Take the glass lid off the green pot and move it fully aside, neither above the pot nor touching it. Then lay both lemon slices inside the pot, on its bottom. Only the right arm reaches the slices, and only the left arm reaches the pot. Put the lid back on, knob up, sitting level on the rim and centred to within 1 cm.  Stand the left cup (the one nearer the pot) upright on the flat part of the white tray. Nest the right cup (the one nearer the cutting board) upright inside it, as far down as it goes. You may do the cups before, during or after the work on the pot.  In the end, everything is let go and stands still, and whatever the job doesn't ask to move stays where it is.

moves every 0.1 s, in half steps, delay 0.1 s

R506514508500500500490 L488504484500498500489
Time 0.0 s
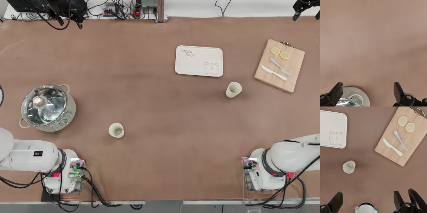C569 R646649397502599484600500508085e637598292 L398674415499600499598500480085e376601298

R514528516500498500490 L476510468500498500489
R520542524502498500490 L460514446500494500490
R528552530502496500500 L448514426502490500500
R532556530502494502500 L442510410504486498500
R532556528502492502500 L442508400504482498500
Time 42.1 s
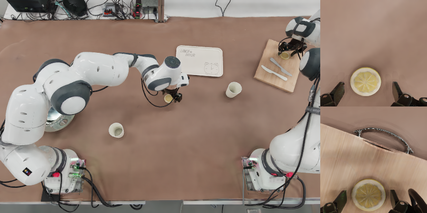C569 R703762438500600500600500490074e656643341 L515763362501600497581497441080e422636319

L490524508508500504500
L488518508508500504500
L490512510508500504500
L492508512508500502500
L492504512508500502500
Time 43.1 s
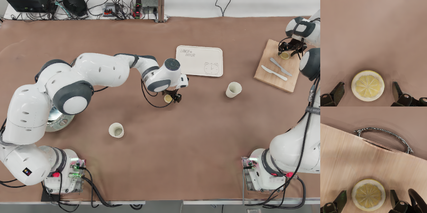C569 R703762438500600500600500490074e656643341 L514766364500600499581499441080e423637320

L496502498
L496500498
L498498498
L498496500
L498496500
L498496500
L498496500
L498496500
L498496500
L498496500
L498496500
L498496500
L498496500
L498496498
L496498498
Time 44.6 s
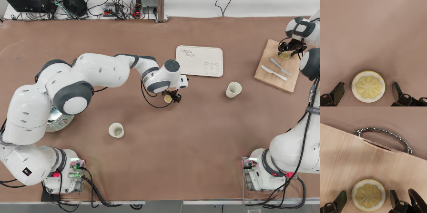C569 R703762438500600500600500490074e656643341 L514767364500600500581500441080e423637319

hold
hold
hold
hold
hold
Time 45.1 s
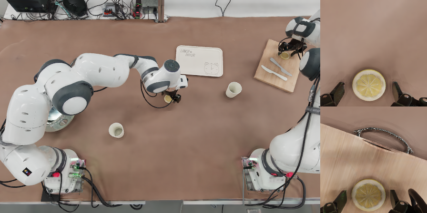C569 R703762438500600500600500490074e656643341 L513766363500600500581500441080e422637319

hold
R500500502500500500460 L502500500500500500460
R500500502500500500460 L502500500500500500460
R500500502500500500460 L502500500500500500460
R500500502500500500472 L502500500500500500466
R500502500500500500472 L502502500498500500472
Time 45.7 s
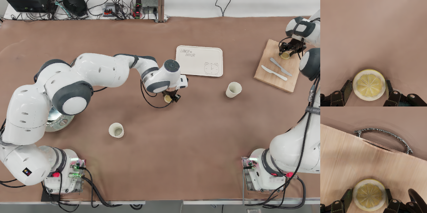C569 R703762438500600500600500491058e656643341 L513766363500600500581500441058e422636319

R500502500500500500472 L502502500498500500472
L502502500498500500472
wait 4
R498482500 L498482500
R494462498 L496462500
R472446492 L474442498
R450432482 L454426496
R424434468 L428426490498504500490
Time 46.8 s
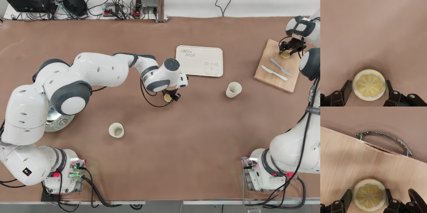C569 R703760440501600501600500491058e655642341 L513763364500600501581501441058e421634319

R406440452496498502490 L408434484496506500490
R398452440496494502490 L396446478496510500490
R400462434496492500490 L394454476496510500490
R404470432498492500490 L396460474496512498490
R406474432498490498490 L398464474496512496490
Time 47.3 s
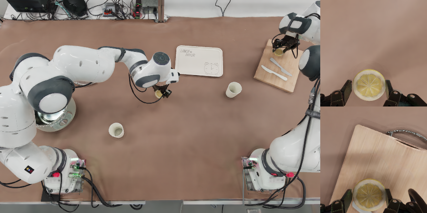C569 R687753438499600501600501493058e648633337 L498753366498600502579503439058e412623316

R406474434498490498490 L400466474496512494490
R404474436498490498490 L402464476496512494490
R402472438498490500490 L402464478496512494490
R402472438498490500490 L404462478496512494490
R402472438500490500490 L404462480498512494490
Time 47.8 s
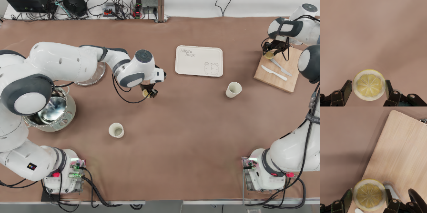C569 R670752432500600500600500498058e641625333 L480749364497600501574502433058e401613311

R404472440500488500490 L404462480498512494490
R404472438500488500490 L404460480500512494490
R404472440500488498490 L406460480500512494490
R406472440500488498490 L406460482502510494490
R404474440500488498490 L406460482502510494490
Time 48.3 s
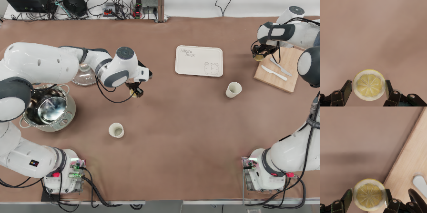C569 R652751427500600500600500504058e635620328 L462745363498600499570501428058e393606303

R406474440500490500490 L406460484502512496490
R406474440500490500490 L408460484502512496490
R408472440500488498490 L408460486502512494490
R410472442500488498490 L408462486502512494490
R410472442500488498490 L406462488504512496490
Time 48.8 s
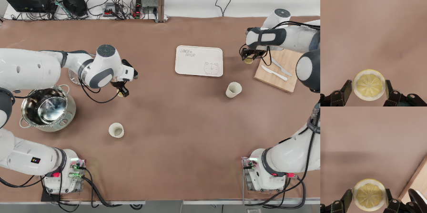C569 R634749421499600500600501510058e630616323 L445740362498600498564500424058e386600293

R410474442500488498490 L404462490504510496490
R412474442500488498490 L406460490504510496490
R412476444502488498490 L406460490502510496490
R412476444502488500490 L404460490502512496490
R414478444502488500490 L404460488502512496490
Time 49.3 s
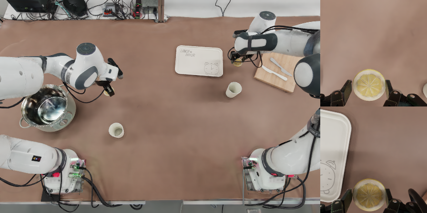C569 R614748415499600500599501516058e625613319 L426735361498600499559500419058e381597281

R414480444500488498490 L406460488502512496490
R416480444500488498490 L406462488502512496490
R416482446502488498490 L408464486502510496490
R416484446502488498490 L408466486502510496490
R418486446502488498490 L408470486502510494490
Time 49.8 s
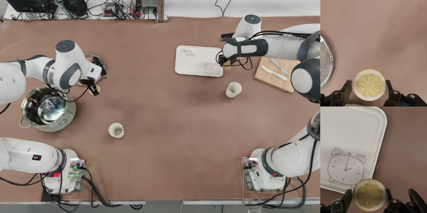C569 R598748410499600499598501522058e621612317 L409731361498600499553500416058e377596272

R418486446502488498490 L408472488502512494490
R420488446502488498490 L408474488502512494490
R420490448502488498490 L408476488502512496490
R420492450502488498490 L408478490504512496490
R420494452502488498490 L406480490504514498490
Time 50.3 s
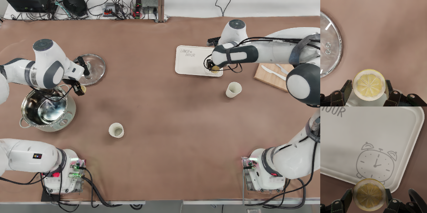C569 R581749404499600499596501527058e616612315 L392729360499600498548499412058e374596265

R420496454502488498490 L402484490504514500490
R420498458502488498490 L400484488504514500490
R418500462502488498490 L400486486504514502490
R416504466502488498490 L400486482504514502490
R414506470502488496490 L402486472504514502490
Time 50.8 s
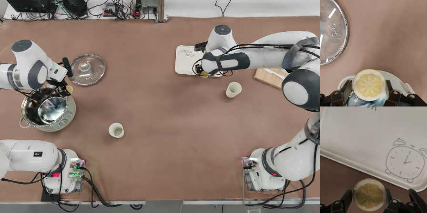C569 R564749397499600499594501533058e611613313 L374729359501600499543498410058e371596261

R412506474502488496490 L404484464504516502490
R410508474500488498490 L418488448504514502490
R410506474500488498490 L430490434504512502490
R412506474500488496490 L450504436504510500490
R414506472500488496490 L466518442504508500490
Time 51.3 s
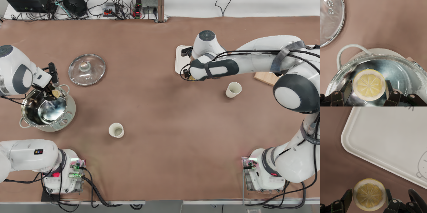C569 R547751391498600500592501539058e605615314 L359730352501600498538498407058e370597256

R414504472500488496490 L478532458506506502490
R414504472500488496490 L482544474506506502490
R414504472500488496490 L486552486506506502490
R412504472500488496490 L486556492506504502490
R412506472498490496490 L484564500
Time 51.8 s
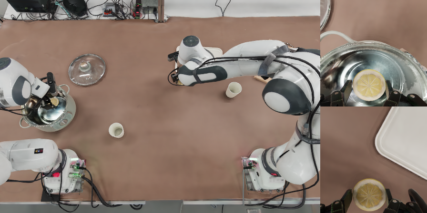C569 R530753386498600501590501544058e598620314 L356736344501600499537499407058e370597254

R414510472498490496490 L484568502
R418518476500492496490 L484572506
R428522480500494496490 L484568506
R448520486500494496490 L484554508498506502490
R462522490500496494490 L486546508
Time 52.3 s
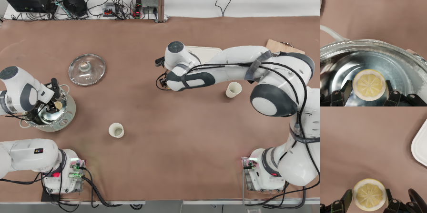C569 R514756381498600500588502548058e591626315 L356747343501600500537500407058e369596265

R472520494 L488536510
R476518494 L488530516
R484510496 L490520516
R490510496 L490516518
R494508496 L492514518
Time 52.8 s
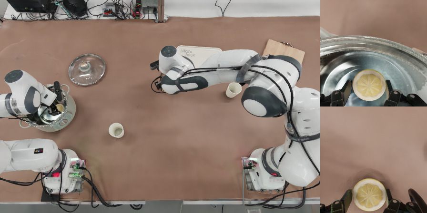C569 R509762380499600500588501548058e587631316 L355753342501600499536499407058e368596274

R496508496 L492512518
R496508496 L494512516
R496504498 L494510516
R496506498 L494508516
R498506500 L494506516
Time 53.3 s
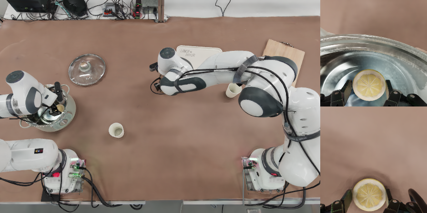C569 R508765379500600499588501548058e586633317 L355755342500600499536499407058e368596277

R498504500 L494504516
L494504516
R498496500 L496504514
R498496500 L498504510
R498496500 L500504506
